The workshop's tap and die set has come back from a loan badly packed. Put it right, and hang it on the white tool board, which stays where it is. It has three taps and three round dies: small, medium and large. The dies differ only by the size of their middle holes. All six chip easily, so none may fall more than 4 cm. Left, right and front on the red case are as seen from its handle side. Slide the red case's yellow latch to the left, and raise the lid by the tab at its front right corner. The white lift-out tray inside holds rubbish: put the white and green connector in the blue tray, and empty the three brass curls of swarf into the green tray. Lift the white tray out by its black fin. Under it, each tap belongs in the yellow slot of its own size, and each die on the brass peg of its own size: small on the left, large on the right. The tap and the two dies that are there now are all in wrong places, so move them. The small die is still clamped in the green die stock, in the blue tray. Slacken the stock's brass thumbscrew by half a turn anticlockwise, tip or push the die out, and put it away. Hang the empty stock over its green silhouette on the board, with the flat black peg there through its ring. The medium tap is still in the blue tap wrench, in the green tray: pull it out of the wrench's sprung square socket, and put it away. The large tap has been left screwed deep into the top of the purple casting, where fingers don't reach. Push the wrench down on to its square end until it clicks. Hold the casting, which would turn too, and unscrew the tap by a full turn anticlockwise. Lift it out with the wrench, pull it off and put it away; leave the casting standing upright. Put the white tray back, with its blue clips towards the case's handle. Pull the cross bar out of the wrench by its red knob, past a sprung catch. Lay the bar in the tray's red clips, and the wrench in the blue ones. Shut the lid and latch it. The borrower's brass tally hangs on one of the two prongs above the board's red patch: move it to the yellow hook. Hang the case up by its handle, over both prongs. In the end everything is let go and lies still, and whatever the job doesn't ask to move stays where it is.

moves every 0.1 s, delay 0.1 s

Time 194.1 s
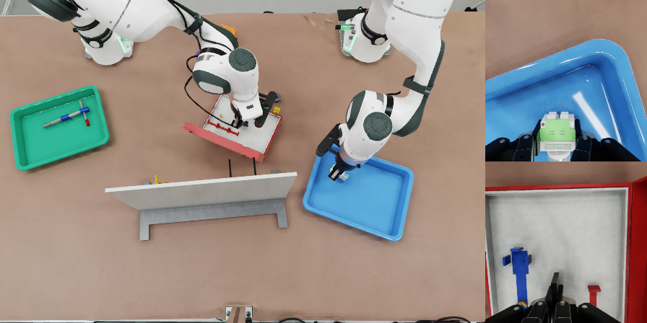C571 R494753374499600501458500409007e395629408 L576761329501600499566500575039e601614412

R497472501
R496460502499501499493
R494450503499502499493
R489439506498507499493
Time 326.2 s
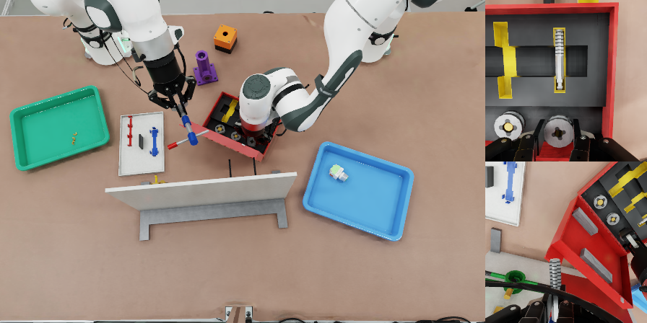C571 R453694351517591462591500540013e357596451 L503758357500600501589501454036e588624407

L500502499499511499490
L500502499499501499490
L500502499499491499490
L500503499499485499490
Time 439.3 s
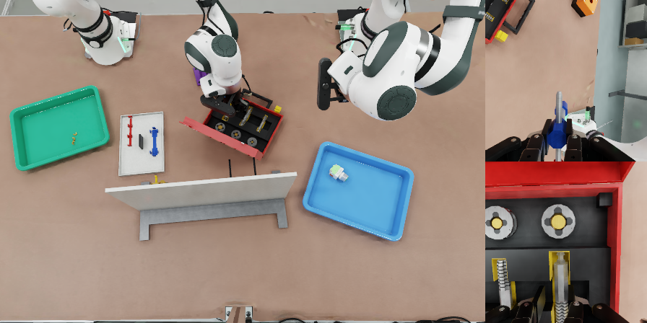C571 R485759390501600500411501545031e408616442 L562692384496570571495429570021e610600435

R457443503500495501500
R442450503499493502500
R433458505499492502500
R431466507500491502500
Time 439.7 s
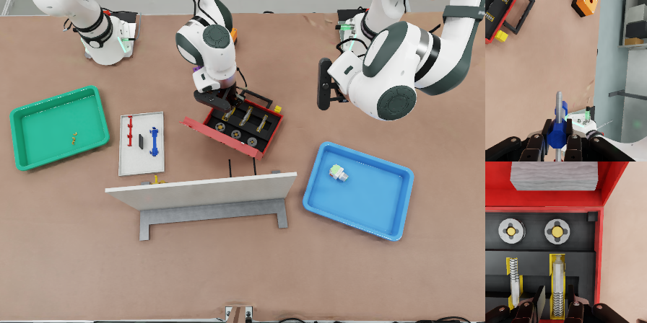C571 R477747388501600500409501541031e399610444 L562692384496570571495429570021e610600435

R445476509500493502500
R447478505500493501500
R447479501499493501500
R443478496499492501500
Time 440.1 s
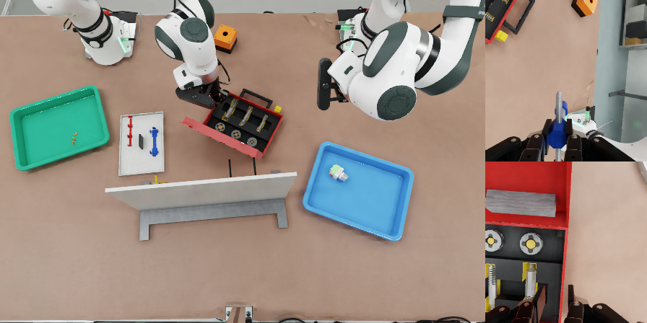C571 R464742388501600501406500535031e389604445 L562692384496570571495429570021e610600435

R452480498499494501500
R451480497499493500500
R450480496500492500500
R445481493500491500500
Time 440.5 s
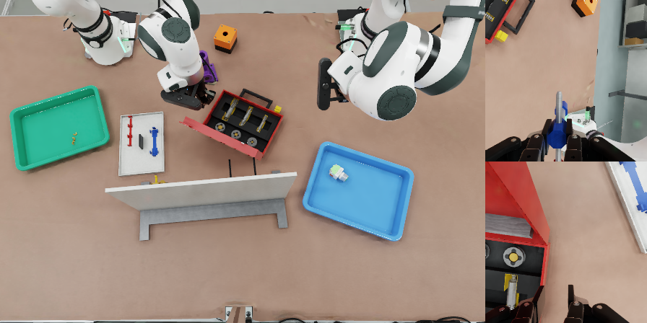C571 R453739384500600500404500529031e382601445 L562692384496570571495429570021e610600435

R454483496500494500500
R453484495500494500500
R452485494500493500500
R448486491500491500500
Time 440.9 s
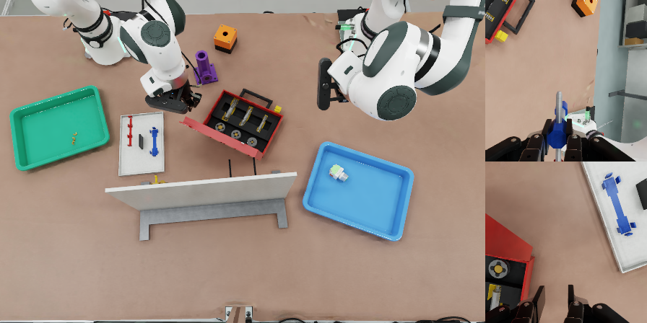C571 R443737379500600500403500523031e375599445 L562692384496570571495429570021e610600435

R457488495500493500500
R456490494500493500500
R456492494500492500500
R451493490501491500500
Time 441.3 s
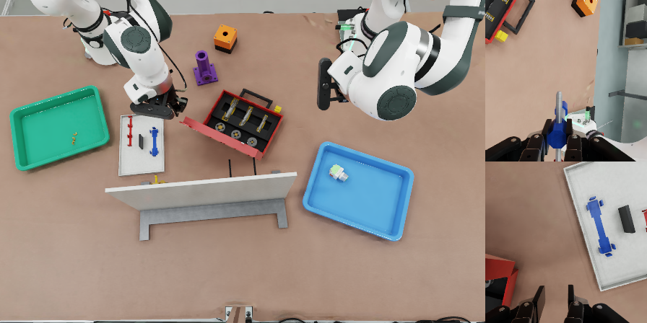C571 R432736373500600500401500516031e370598445 L562692384496570571495429570021e610600435

R460493494501493500500
R460497493500493500500
R460501492500491500500
R457504490500490500500
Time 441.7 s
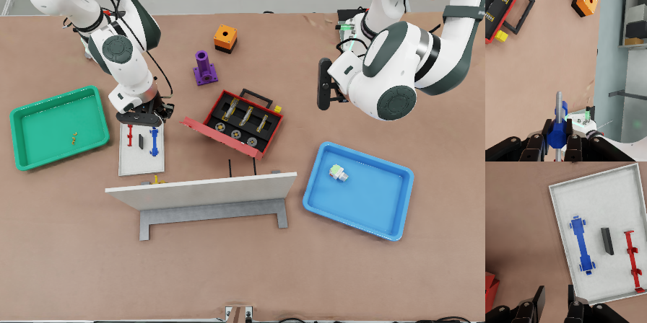C571 R422736367499600500400499509031e368598444 L562692384496570571495429570021e610600435

R465503493500492499500
R466510492500493499500
R470515493500493499500
R472519493500493499500
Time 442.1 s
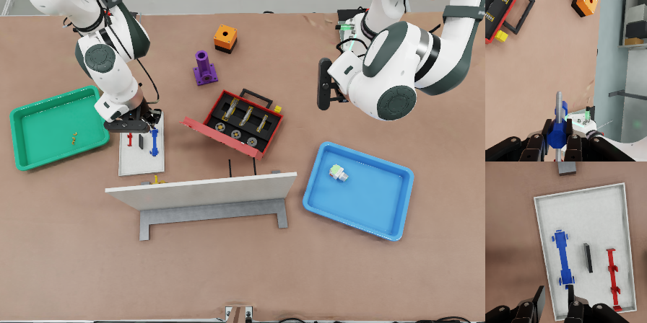C571 R412738362500600500400500500031e367598443 L562692384496570571495429570021e610600435

R474520493500494500500
R479517495500496501500
R483516497501497501500
R487514498501497501500
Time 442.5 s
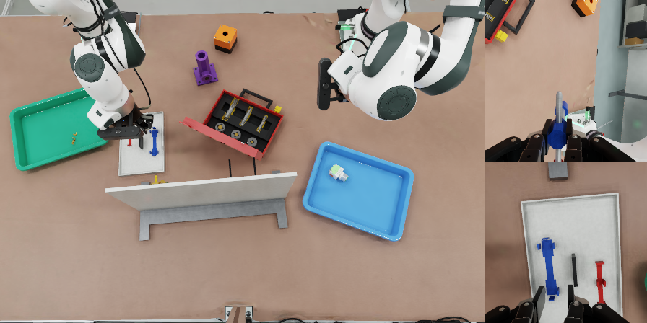C571 R406743360500600500400500495031e370599441 L562692384496570571495429570021e610600435

R488512498
R489511497500498500500
R490509497
R490508497500498500500
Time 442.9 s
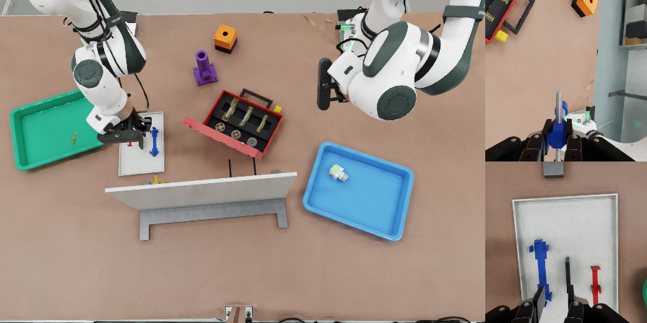C571 R404746359501600500400501492031e373600439 L562692384496570571495429570021e610600435

R490508498
R491507498
R493505499
R496503500
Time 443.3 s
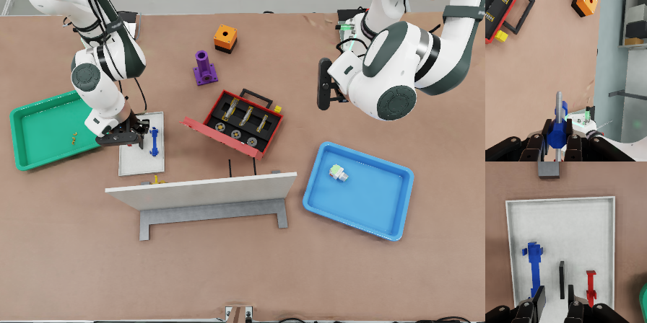C571 R402748358500600500400500491031e374601438 L562692384496570571495429570021e610600435

R498502501
hold
hold
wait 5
R499506501
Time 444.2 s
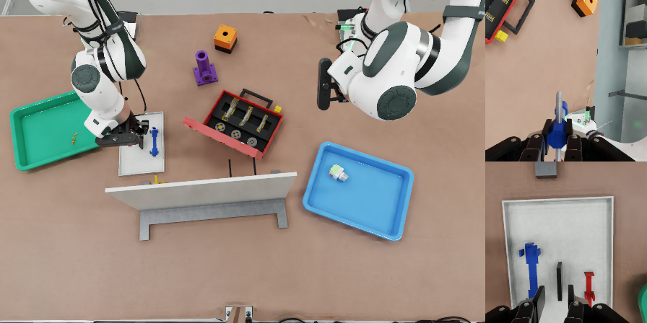C571 R401749358500600500400500491031e375601437 L562692384496570571495429570021e610600435

R499511501500499500500
R499516500
R498519500
R498520500
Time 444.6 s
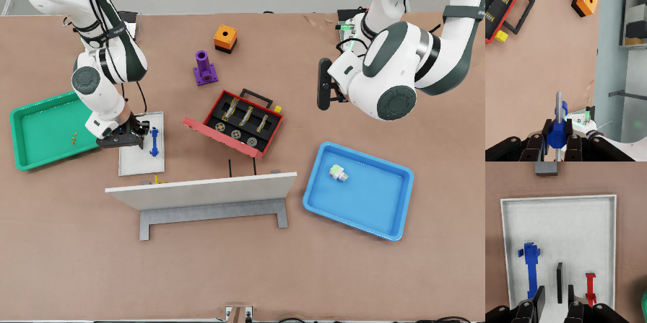C571 R402752358501600500400501490031e378602436 L562692384496570571495429570021e610600435

R498518499
R499514498
R500508497
R501506497
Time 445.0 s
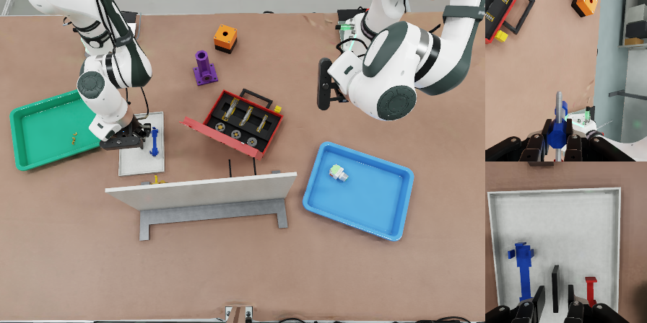C571 R401757359500600500400500490031e382604434 L562692384496570571495429570021e610600435

R502505496
R502507497
R502507497
R501506497
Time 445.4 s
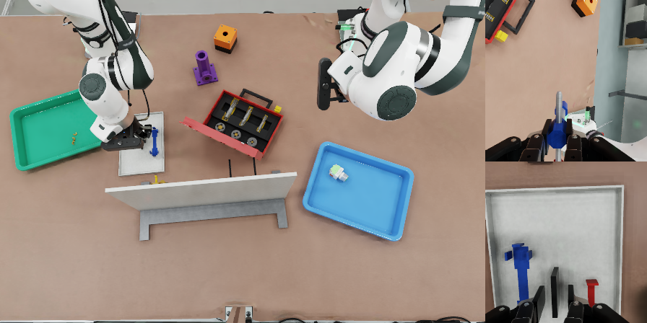C571 R401759359500600500400500490031e383605432 L562692384496570571495429570021e610600435

R501503496
R501501496
R502499496
R502498497
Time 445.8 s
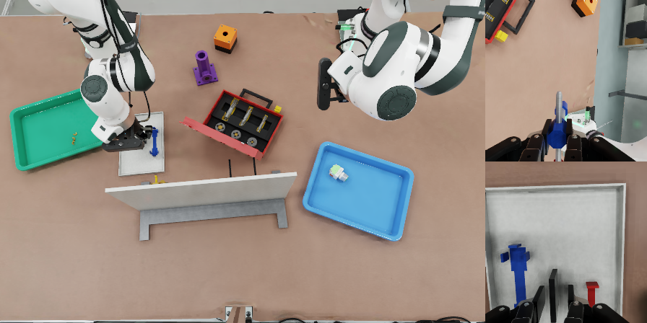C571 R401760358500600500400500490031e384606432 L562692384496570571495429570021e610600435

R502498497
R502499498500500500469
R501499499500500500469
R501500500500500500470
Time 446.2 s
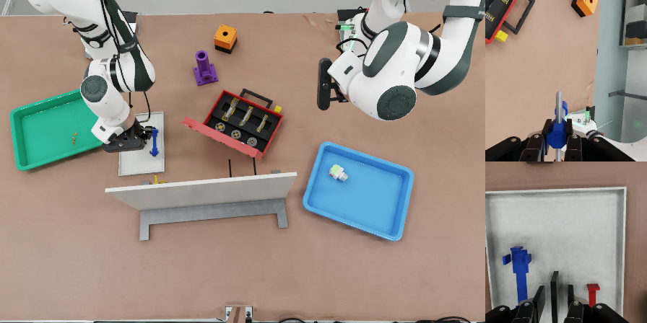C571 R401760358500600500401500490015e384606432 L562692384496570571495429570021e610600435

R500500500500500500485
R500500501500500500493
R500500501500500500493
R500500501500500500493
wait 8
R500489501
R500479501
R501467500
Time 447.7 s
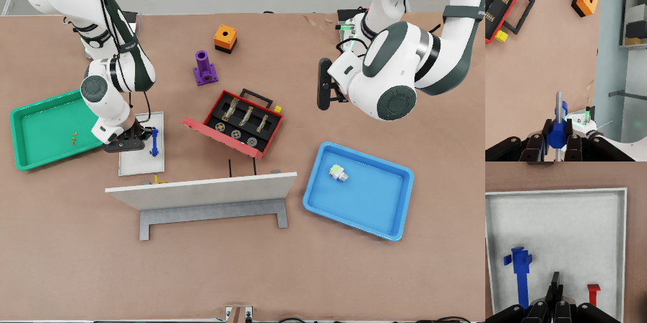C571 R401760357500600500401500489007e383605432 L562692384496570571495429570021e610600435

R503456500
R510441499501498498493
R515430499500496497493
R521421498500495496493
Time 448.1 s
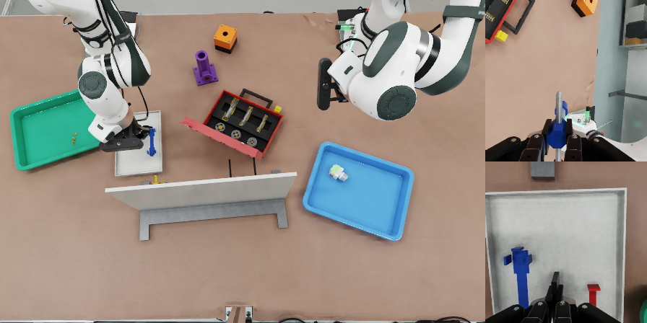C571 R402749355497600499401497486007e377602436 L562692384496570571495429570021e610600435

R523416498500494496493
R526414499500493496493
R527415500499492497493
R530419503498491498493
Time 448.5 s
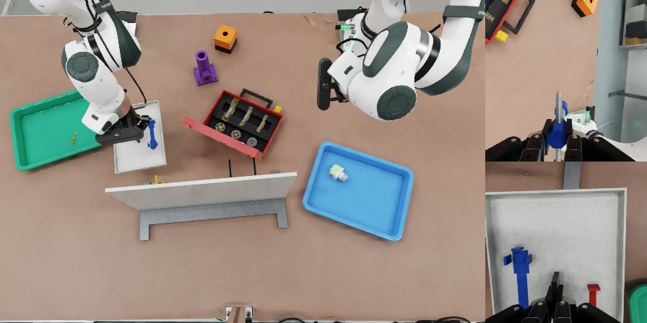C571 R410727352500600498402500478007e364598443 L562692384496570571495429570021e610600435

R533422505498490498493
R538427510498489499493
R542430512498489500493
R547437516497488500493
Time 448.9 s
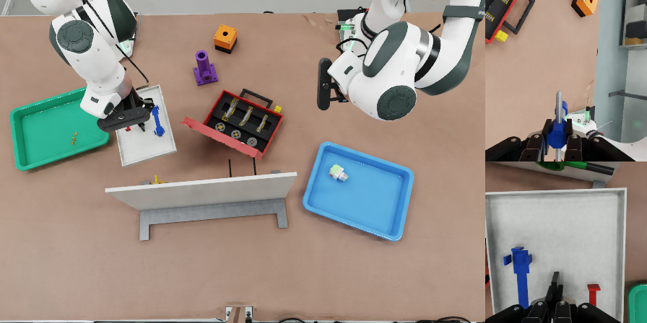C571 R421706353503600497406502467007e357596448 L562692384496570571495429570021e610600435

R550442519496487501493
R547455520496488501493
R542465520497489502493
R538473518497490502493
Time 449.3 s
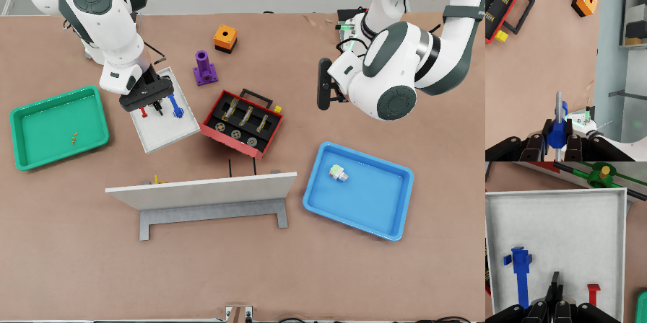C571 R438693359505600494411502454007e356596449 L562692384496570571495429570021e610600435

R524481512498493502493
R525487510498493502493
R528492511497492502493
R536495513497490503493
